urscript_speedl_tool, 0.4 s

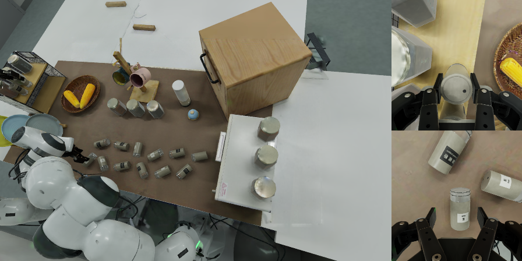R -775 868 230, 0 100 -1, 73 -1 -68, 68. L -1193 714 674, 2 96 27, 100 0 -7, 41. Camera 936, -16 92 36, 98 17 0

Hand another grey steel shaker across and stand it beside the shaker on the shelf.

speedl(in_tool([0.003, -0.001, 0.050, 0.00, 0.00, 0.00]), a=5) # right
rq_move(58) # right
speedl(in_tool([-0.001, -0.002, 0.011, 0.01, 0.00, 0.00]), a=5) # left
rq_move(236) # left
